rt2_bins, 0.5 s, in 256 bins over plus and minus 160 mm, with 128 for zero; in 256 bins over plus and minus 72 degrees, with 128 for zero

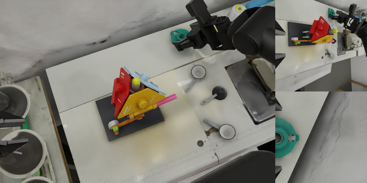R 544 -299 26, 59 26 -76, 41 -91 1, 93. L 318 222 335, -6 -70 -71, -100 9 0, 34. Camera 148 47 799, 32 -14 -94, -39 -92 0

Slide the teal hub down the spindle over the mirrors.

0 129 128 124 128 128 128 29 128 128 128 128 128 128 170
